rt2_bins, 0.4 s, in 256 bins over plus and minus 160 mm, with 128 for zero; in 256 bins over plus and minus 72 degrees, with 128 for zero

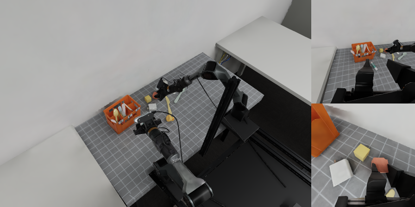R 470 -38 29, 60 35 -72, 51 -86 0, 28. L 220 259 281, 86 -18 -47, -21 -98 1, 49. Camera -286 585 1197, 47 -39 -79, -63 -78 0

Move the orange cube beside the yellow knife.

0 128 128 128 128 128 128 255 128 128 128 128 128 128 129
